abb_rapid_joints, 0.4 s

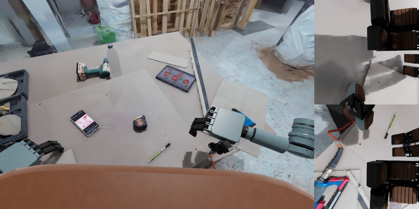R joints 151 -34 -5 103 -144 -21 17, 325 -198 143, 2 -2 -100, -77 -64 0, 58, tips -74 -68 112, -85 -135 118, -63 -149 116, -14 -81 61, 5 -92 52. L joints -105 -18 -139 -99 -70 -94 47, 238 458 17, -4 15 -99, 99 -15 -6, 99, tips -72 58 116, -97 170 112, -73 184 109, -12 82 61, 8 92 53. Torso joints 229. Base. Camera 60 -2 687, 61 -1 -79, 3 -100 3
T_ROB_R: MoveAbsJ [150.6,-34.4,-5.3,102.6,-144.0,-21.0,16.7], vmax, fine, tool0;
T_ROB_R: g_MoveTo 57.9;
T_ROB_R: Set_thumb [-73.8,-68.0,112.3];
T_ROB_R: Set_index [-85.2,-134.9,118.3];
T_ROB_R: Set_middle [-63.4,-149.3,115.9];
T_ROB_R: Set_ring [-14.2,-81.3,60.9];
T_ROB_R: Set_little [5.5,-91.7,52.3];
T_ROB_L: MoveAbsJ [-105.3,-18.0,-139.1,-99.1,-69.6,-93.7,46.7], vmax, fine, tool0;
T_ROB_L: g_MoveTo 99.4;
T_ROB_L: Set_thumb [-71.8,58.3,115.9];
T_ROB_L: Set_index [-96.7,170.4,112.4];
T_ROB_L: Set_middle [-73.1,183.8,108.9];
T_ROB_L: Set_ring [-12.0,82.3,61.0];
T_ROB_L: Set_little [8.4,91.6,52.9];
Set_torso [229.0];
Set_base [0.0,0.0,0.0];

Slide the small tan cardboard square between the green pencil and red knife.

T_ROB_R: g_MoveTo 60.0;
T_ROB_R: Set_thumb [-73.7,-68.2,112.1];
T_ROB_R: Set_index [-84.9,-134.2,118.2];
T_ROB_R: Set_middle [-63.0,-148.6,115.9];
T_ROB_R: Set_ring [-14.2,-81.6,61.7];
T_ROB_R: Set_little [5.5,-91.9,52.8];
T_ROB_L: MoveAbsJ [-106.5,-18.9,-139.1,-100.6,-69.4,-92.0,47.9], vmax, fine, tool0;
T_ROB_L: g_MoveTo 100.1;
T_ROB_L: Set_thumb [-74.0,58.8,116.2];
T_ROB_L: Set_index [-96.4,169.9,112.5];
T_ROB_L: Set_middle [-72.9,183.5,109.0];
T_ROB_L: Set_ring [-12.0,82.2,60.9];
T_ROB_L: Set_little [8.4,91.5,52.7];
